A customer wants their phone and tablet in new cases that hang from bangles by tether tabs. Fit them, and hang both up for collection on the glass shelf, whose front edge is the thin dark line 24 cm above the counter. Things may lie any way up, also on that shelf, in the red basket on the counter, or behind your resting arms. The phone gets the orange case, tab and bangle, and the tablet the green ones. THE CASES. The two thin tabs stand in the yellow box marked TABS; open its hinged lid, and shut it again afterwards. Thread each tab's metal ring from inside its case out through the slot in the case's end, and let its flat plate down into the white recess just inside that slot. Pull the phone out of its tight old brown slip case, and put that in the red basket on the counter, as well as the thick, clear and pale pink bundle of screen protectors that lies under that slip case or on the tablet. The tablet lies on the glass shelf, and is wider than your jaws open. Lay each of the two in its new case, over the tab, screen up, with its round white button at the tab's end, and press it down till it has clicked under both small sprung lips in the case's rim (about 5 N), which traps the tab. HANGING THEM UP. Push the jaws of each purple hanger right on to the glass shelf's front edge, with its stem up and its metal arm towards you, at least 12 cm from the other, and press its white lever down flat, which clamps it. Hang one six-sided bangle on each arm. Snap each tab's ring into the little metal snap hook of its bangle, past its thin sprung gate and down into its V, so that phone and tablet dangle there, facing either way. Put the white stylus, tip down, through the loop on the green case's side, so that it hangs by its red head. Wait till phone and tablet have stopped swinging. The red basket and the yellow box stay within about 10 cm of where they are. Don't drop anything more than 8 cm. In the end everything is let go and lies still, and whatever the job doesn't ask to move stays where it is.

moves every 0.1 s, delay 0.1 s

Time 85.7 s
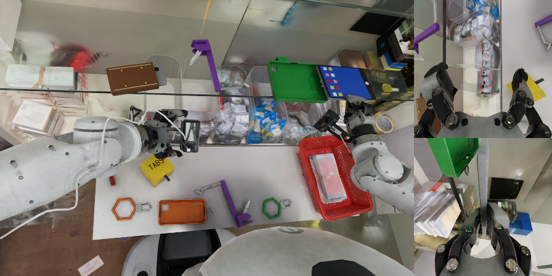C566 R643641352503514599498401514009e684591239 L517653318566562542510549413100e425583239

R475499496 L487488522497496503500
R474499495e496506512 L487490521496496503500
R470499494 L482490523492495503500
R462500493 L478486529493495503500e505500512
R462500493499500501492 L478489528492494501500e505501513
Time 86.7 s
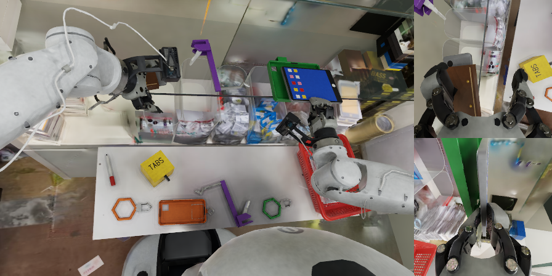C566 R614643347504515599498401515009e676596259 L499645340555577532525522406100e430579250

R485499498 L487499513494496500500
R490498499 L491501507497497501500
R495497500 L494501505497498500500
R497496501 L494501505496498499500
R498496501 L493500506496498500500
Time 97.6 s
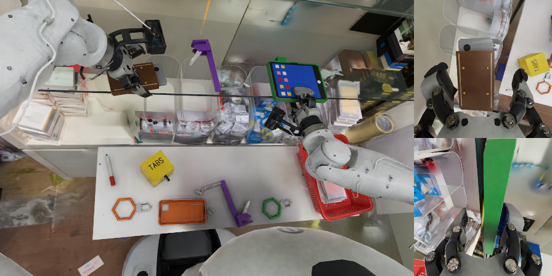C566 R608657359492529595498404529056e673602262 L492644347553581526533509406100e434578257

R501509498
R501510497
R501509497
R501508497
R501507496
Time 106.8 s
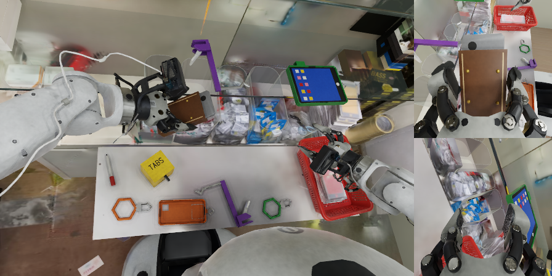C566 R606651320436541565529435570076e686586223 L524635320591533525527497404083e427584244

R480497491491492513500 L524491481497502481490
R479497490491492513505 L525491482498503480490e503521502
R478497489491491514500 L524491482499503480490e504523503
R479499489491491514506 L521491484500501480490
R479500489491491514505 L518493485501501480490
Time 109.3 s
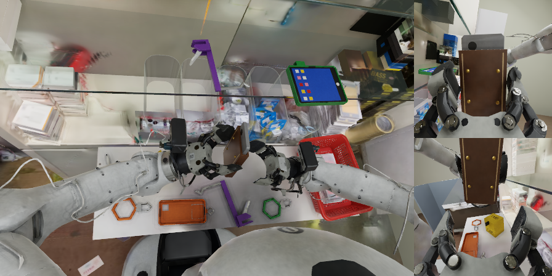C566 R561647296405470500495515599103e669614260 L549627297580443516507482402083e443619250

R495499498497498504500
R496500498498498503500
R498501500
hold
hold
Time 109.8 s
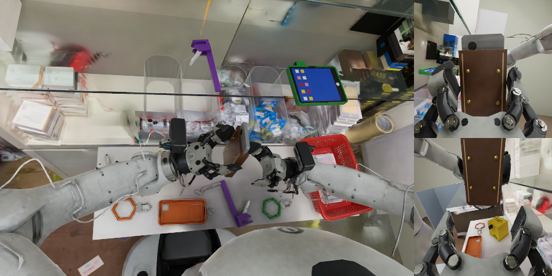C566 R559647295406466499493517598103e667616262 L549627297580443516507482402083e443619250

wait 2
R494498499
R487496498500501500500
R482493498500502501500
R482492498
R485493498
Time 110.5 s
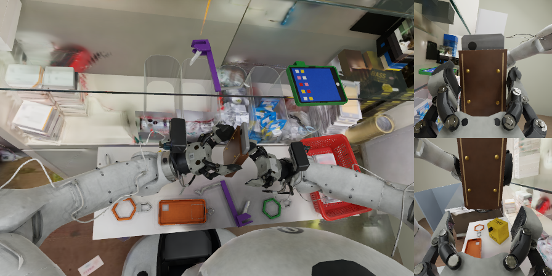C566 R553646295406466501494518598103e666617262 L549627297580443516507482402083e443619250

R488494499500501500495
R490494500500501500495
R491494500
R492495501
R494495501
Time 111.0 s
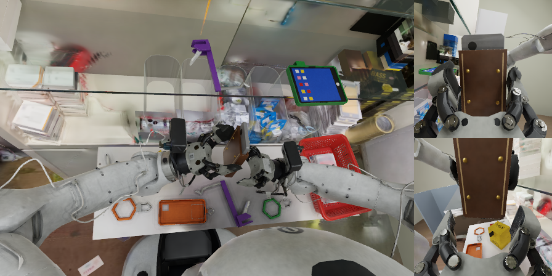C566 R549645294406466501495518598099e664618264 L549627297580443516507482402083e443619250

R494495501
R494495501
R494494501
R496495502501501501495
R497496502501501501495e500503498
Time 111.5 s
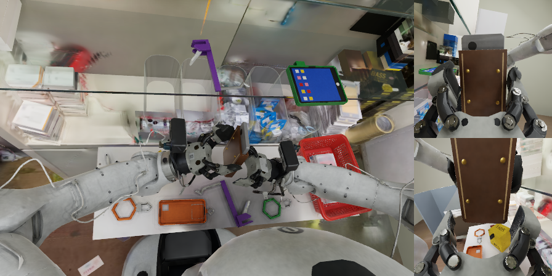C566 R546644294406466502495518598098e663619264 L549627297580443516507482402083e443619250

R498497502501501501485
R499498501500500500487
R500499500500500500492
R500498501
R500498501
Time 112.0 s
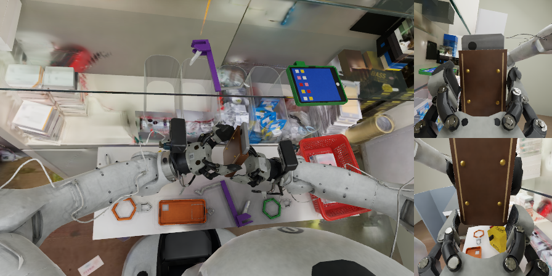C566 R546644294406466502495518598083e663620264 L549627297580443516507482402083e443619250

R500498501
R500498501
R500498501500500500487
R500498501500500500487
R500499501500500500489
R500499501500500500490
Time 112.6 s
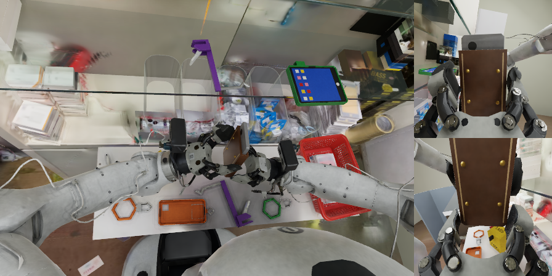C566 R546643294406466502495518598082e663620264 L549627297580442516507482402083e443619250

R500499501500500500490
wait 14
L500500500500500500514
hold
L500500500500500500496
L500500500500500500489
L500500500500500500492
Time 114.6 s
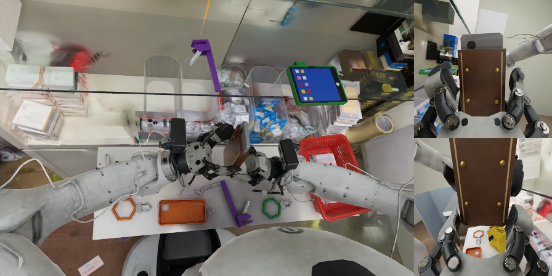C566 R546643295406466502495518598082e663620264 L549627297580443517508482402084e443619250

hold
hold
hold
L500500500500500500521
L500500500500500500521
L495505499500500500518
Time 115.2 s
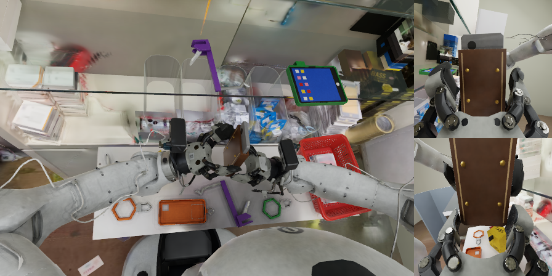C566 R546643295406466502495518598082e663619264 L549627297580442516507482402102e443619250

L489509497500500500506
R501501499 L480517496
R501502499501500498490 L473522494
L482517496e495505486
R503505498501499495490 L487518495499500506500e492501484
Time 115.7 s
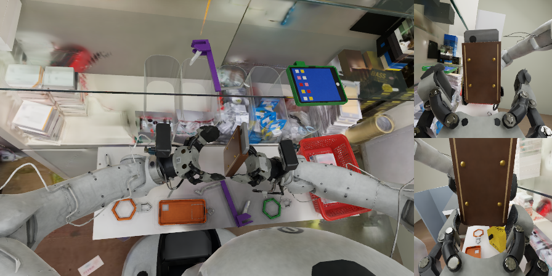C566 R546644294406467502496517598082e665618263 L540633295580442516507483402107e441618247

R506509496502499490490 L484520494500500509500
R510513495502498485490 L485523492500500514495
R511515494503498483490 L491523491499500518495
R512515494504498482490 L493521490500501519493
R512515494503498482490 L493520490500502519500
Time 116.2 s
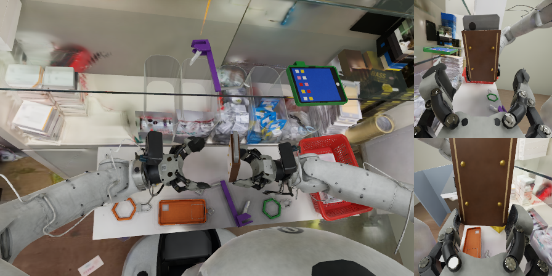C566 R550652291400494498497515599082e670612260 L535644291593465514510485402102e434614240

R512514494503498482490 L494520490500502519494
R511515493503498482490 L494520490500501518500e488485484
R511514493504498483490 L494519490500501518500e489486484
R511515494504498483490 L494519490500501518500
R512515494503498482490 L497517491500502519500
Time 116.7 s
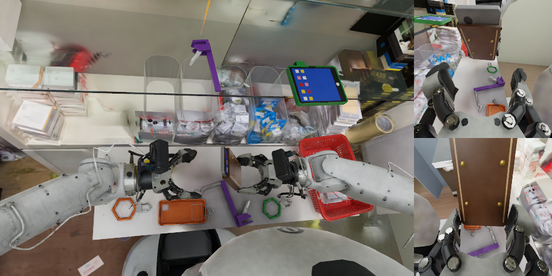C566 R556661288404528495498511599082e675604256 L532656285599499511511490401096e428605235

R511515494503498482490e505496493 L500515492500502519500
R511514494503497482490e504498494 L502513492500501518500
R510514494503498483490 L503514491500501518500
R510514493504498483490 L504513491500502518500
R511514494504498482490 L505513491500502518500
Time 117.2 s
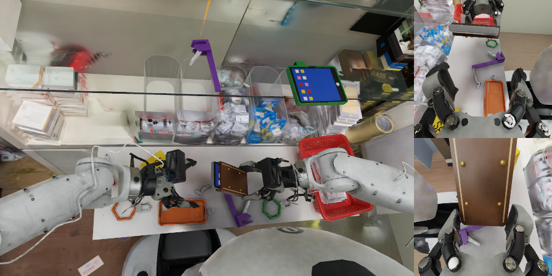C566 R563671285420559494497507600082e677602255 L533665281594533508510494401096e425599232

R511514493503497482490 L505512491501502518500
R510515492503497483490 L505513490500502518500
R509515493503497483490 L507512492500501516500
R510515492503497482490 L509512493500501514500e504509507
R504507495502498490490 L507506495500501507500e503508503
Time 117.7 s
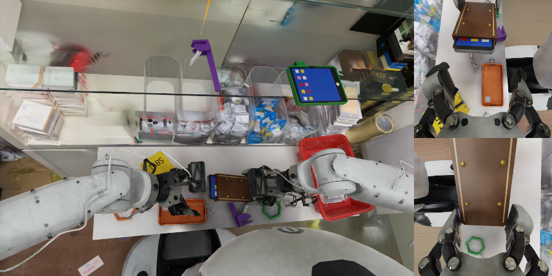C566 R569679282445583494496504600081e675602259 L534673276579561506509499400096e425599233

R502506495501498493490 L509505498500501502500
R506509496502499491490 L510509500500500502500
R505508495502499491490 L511509500500500502500
R504506496501499493490 L508508499
R503505497501499494490e495507504 L506506500
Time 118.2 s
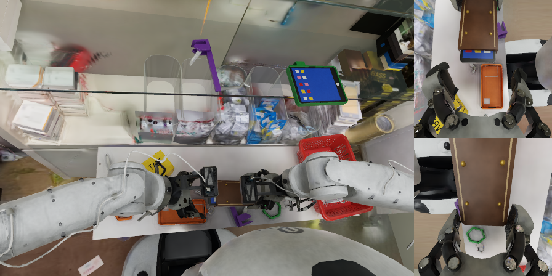C566 R572683280457590495494502600081e672604263 L539675276577564506508500400096e428603236

R502504497500499495490e495507503 L505506500
R500503496500499497490 L505505500
R501503498500499497490 L504505500
R503504498501499496490 L504505500
R502504498501500496490 L504505500
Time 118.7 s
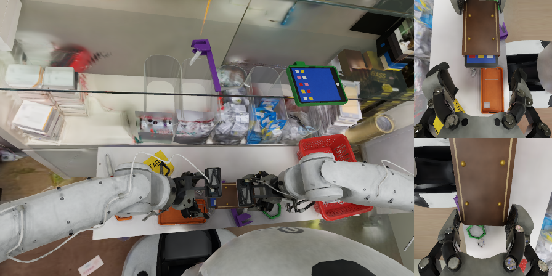C566 R573685279464593496493502600081e670606265 L542677276577564506508500400096e429605238

R501502498 L503504500
R500501498 L501503500
L500502499
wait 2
L502504500500500501495
L504508501500500501495
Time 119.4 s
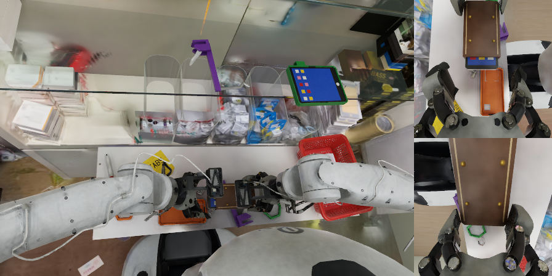C566 R573685279466594496493502600081e669606266 L543678276576564506508500400095e430606239

L506510501500500500494
L505510501
L505508501501500500500
L504505501
L504505500
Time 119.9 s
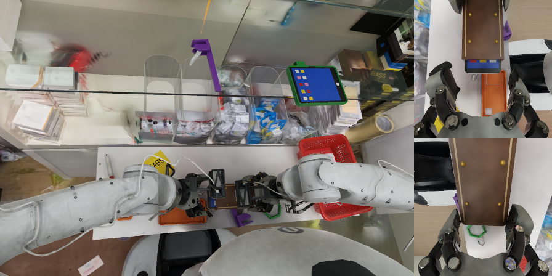C566 R573685279466594496493502600081e669606266 L545682277576564507508502400089e432609241

L503505500
L503506500
L503505501
L502504501
L502503500
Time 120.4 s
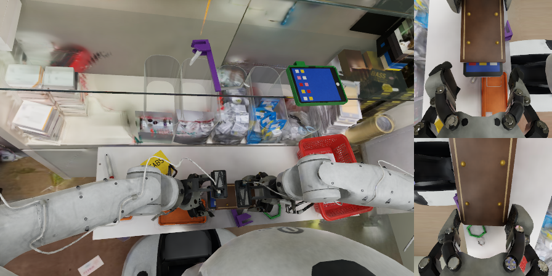C566 R573685279466594496493502600081e669606266 L546684277576564507508502400089e433610242

L501502500501500500485
L500501500501500500485
L500500500500500500491
hold
hold
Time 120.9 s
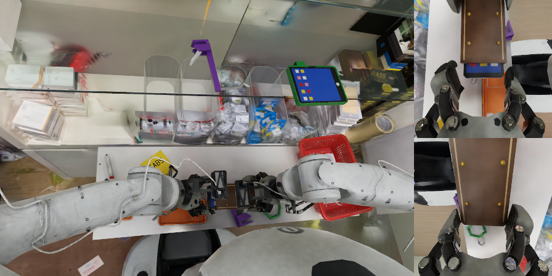C566 R573685279466594496493502600081e669606266 L547685277576564508508503400075e433611242

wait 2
L500500499500500500488
L500500499500500500488
L500501500500500500492
L500501501500499500495
L499501501500499500495
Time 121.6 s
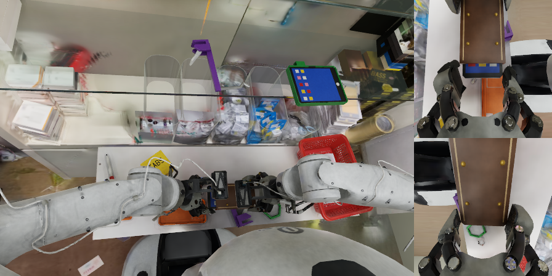C566 R573685279466594496493502600081e669606266 L547684277576564508508502400068e433611242

L499501500500500500495
L499500500500500500483
L499500501
L499501501
hold
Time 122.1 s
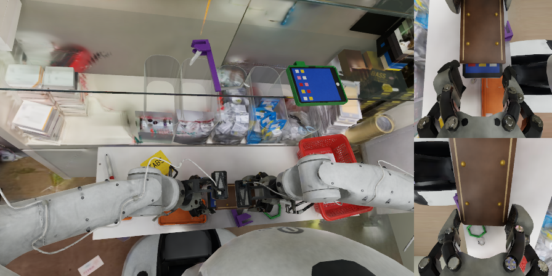C566 R573685279466594496493502600081e669606266 L547685277577564508508502400068e433610241

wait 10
L493500499
L487500499
L479500498
L476500497
L474500496
L473500496
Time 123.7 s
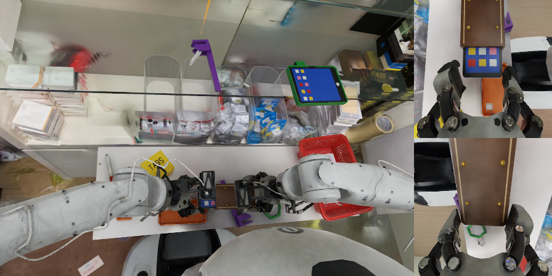C566 R573685279466594496493502600081e669606266 L537685276577564508508502400068e429606237

L473500496
L473500496
L473500496
L473501496
L473501496
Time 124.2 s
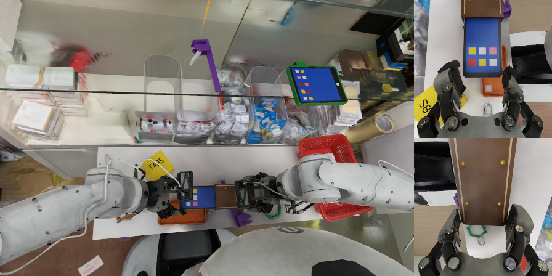C566 R573685279466594496493502600081e669606265 L523685275577564508508503400067e425599230

L473501496
R505499501500501500490 L479503493499500501490
R511499503500503500490 L483506491
R522499506499507501490 L492511485498500503490
R531500509499509501490 L498515482498500505490
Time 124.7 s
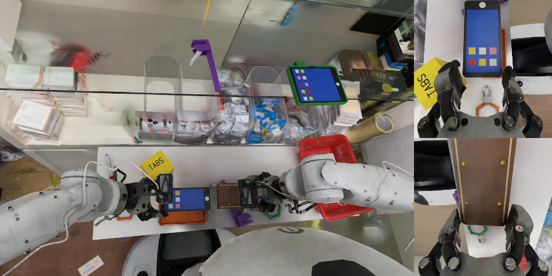C566 R578685280466594497498502600081e672604261 L512688273574567508509502400067e423595225

R529500508500508500490 L503511483498501503490e501506495
R529499508500508500490 L504510484498501502490e501507495
R532499508500509501490 L505511485498501503490
R536500510500511500490 L506513483498501504490
R522500506500507500490 L506507489
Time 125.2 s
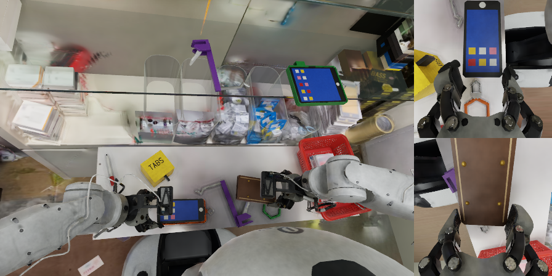C566 R595686284465594502514503599081e680598248 L511696266568573506508501400067e423597223

R522500506500506500490 L506505489498501500490
R529499508500508500490 L505506490499500501490
R538500511500511500490 L505508488499500502490
R523500508500507500490 L505504491
R524500508500507500490 L505499495
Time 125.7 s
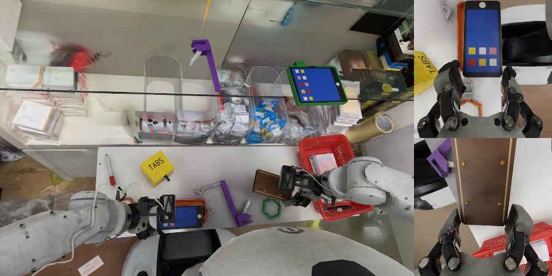C566 R608686286466594506526503596081e684592237 L512699261565576505508500400067e423598223

R529499509500509501490 L504498498
R538500512501511500490 L504498498
R523499508501507500490 L504498499
R524500507500507500490 L504498499
R530500508500509500490 L504498498
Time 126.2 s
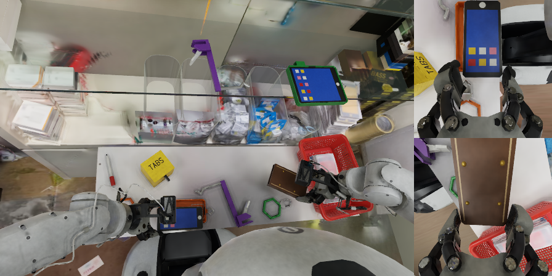C566 R620686288466593510538505592081e685588228 L512699261565576505508500400067e423598223

R537500510500512499490 L504498498
R536500508500512500490 L504498499
R537500508501512500490e500485488 L504498498
R536501507500512500490e500485491 L504498498
R536503505499512500490 L504498498
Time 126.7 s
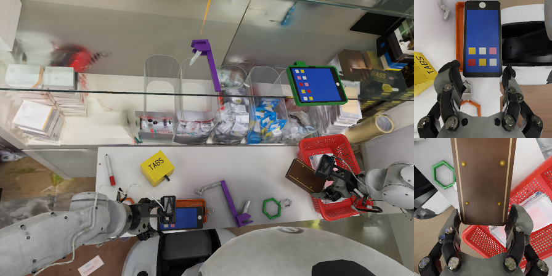C566 R638686291468593516556505582081e685583222 L512699261565576505508500400067e423598223

R537502506500512500490 L504498498
R536501506500511500490 L504498498
R536502505500512500490 L503499499
R537502506500513500490
R536502505499512500490
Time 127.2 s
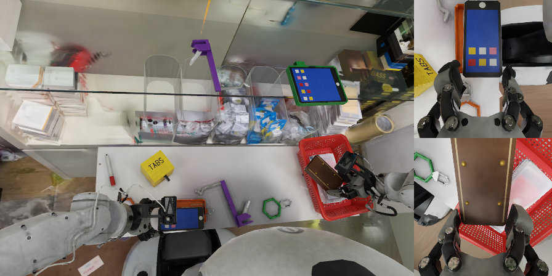C566 R656687293472593523572505569081e685580218 L513699261566575505508500400067e423598223

R536504505499511500490
R534506505500511500490
R525505503500508499490
R514511502500504500490
R509516502500503500490
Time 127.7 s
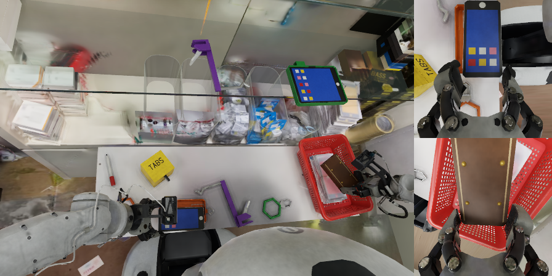C566 R669690295475593526582506557081e685580218 L513699261566575505508500400067e423599223

R506513500
R503511500
R501512501
R501513499
R501510500
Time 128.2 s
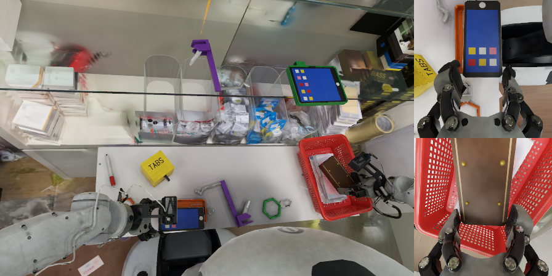C566 R671696295475593526582506556081e685582221 L513699261566575505508499400067e423599223

R501506500
R501505500
R501506500
R501506500
R501506501
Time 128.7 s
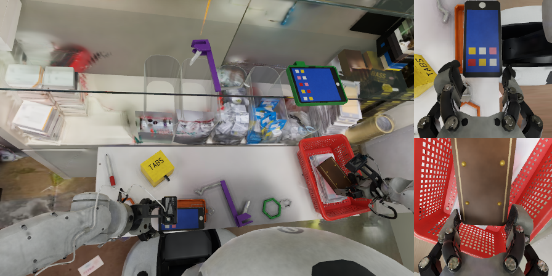C566 R671699295475593526582506556081e686583223 L513699261566575505508499400067e423599223

R501506501
R501504500
R501502500
hold
hold
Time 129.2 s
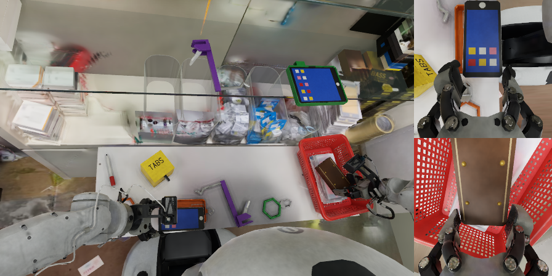C566 R671700295476593526582506556081e686584224 L513699261566575505508499400067e424599224

hold
R501501501500500500507 L499502506
L498504512499500501490
R500500500500500500514 L497504517
R500500499500500500513 L497503519
R500495499500500500515 L498503513
R500490499500500500508 L499502507
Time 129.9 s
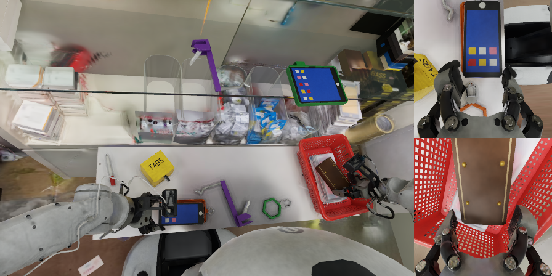C566 R671700295476594526583506556095e686584223 L513701266565576504508498400067e425601226

R499479501501500500505 L499504504
R498472503 L499506503
R499476504 L499505502
R499480503 L500505500
R499483502 L501506500
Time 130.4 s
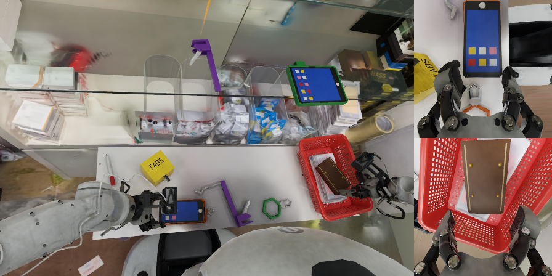C566 R671691294476594526583506556099e685580218 L513703267566575504508498400067e425603227

R499484503 L501506500
R499487503 L500505501
R499490502 L499503501
R499495502 L501504501
R499497502 L503504500
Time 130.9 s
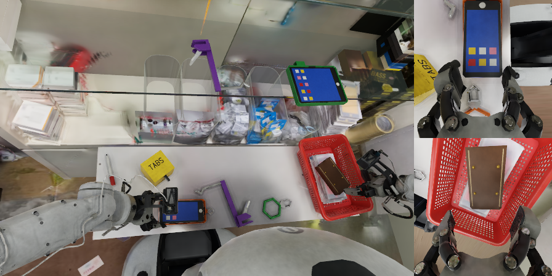C566 R671686294476594526583505556099e685578216 L514705267566575504508498400067e426604228

R499498502 L503504500
R499498502 L502505500500500499490
R499498501 L502505501
R499498501 L500505500500500498490
L500504500
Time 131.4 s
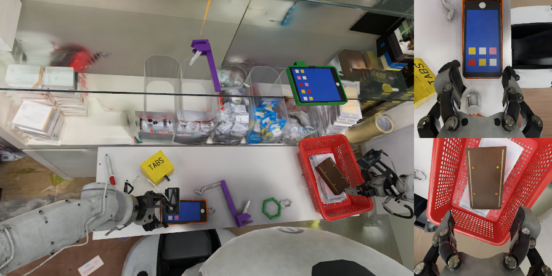C566 R671686295476593526583505556099e685578216 L516706267568574504508498400067e427606229

L498504500500500500505
hold
L499501500500500500515
L499501500500500500515
L499501500500500500511
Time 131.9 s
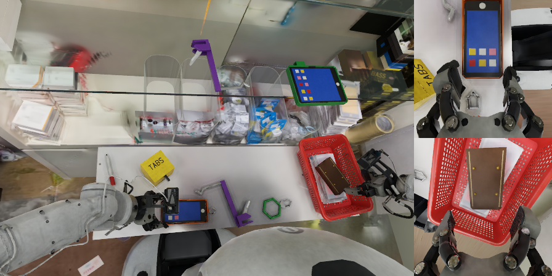C566 R671686295476593526583505556099e685578216 L516707267568573504508498400079e427606229

L498502500
L498502500
L498502500
hold
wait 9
R488496505503496501484 L500496500
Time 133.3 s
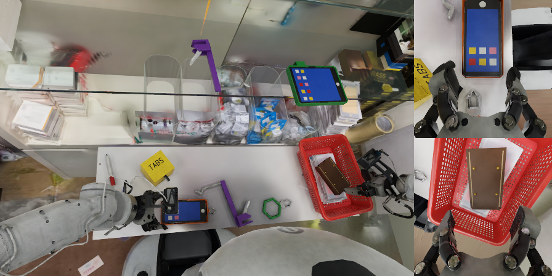C566 R671686295476593526583505556099e685578216 L515707267568573504508498400080e427606229

R476493510507493501484 L501492500500500501500
R467490513509491502475 L501491501500500504482
R466490512510490502484 L502492503501500505482
R470492511509491501491 L503492503501500504488
R470492510508491501484 L503496503500500506481
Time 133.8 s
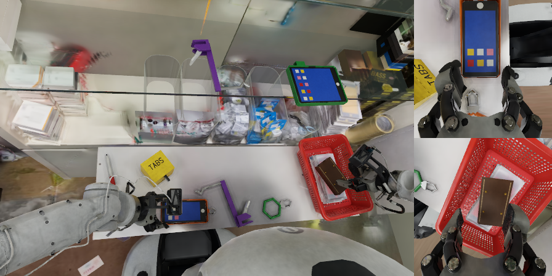C566 R657681301470588536573497568071e685579216 L516705266563577503507498400063e427605229

R467492511509490502484 L503498504500499508482
R468492511509491502490 L506498504500500508489
R469492510508491502485 L507498503500500508483
R467491511509490502487 L507499504501500508484
R468491511509491501492 L507499503501501507490
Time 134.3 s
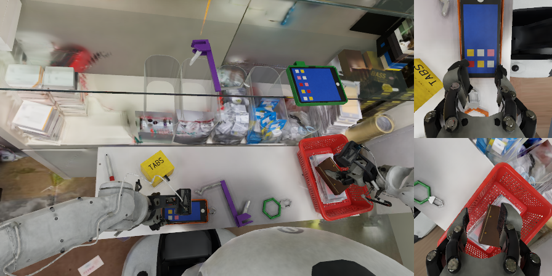C566 R642676308461581544560486578044e685580218 L517706267550587503508499400032e428607232

R468491510508491501500 L506499502500500506500
R466490510509491500500 L505499502500500505500
R465488512510491500500 L504499502500500505500
R478492506506494501500e500500509 L503499502
R479491506505495500500e500500510 L503498501
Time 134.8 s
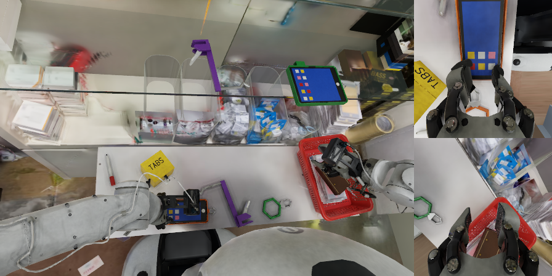C566 R627671314454574550549474583043e685583222 L519706267541591503508500400031e430610235

R473492507507493499500
R464488508509491499500
R476492505505494500500
R476491506506494500500
R471489509508493499500
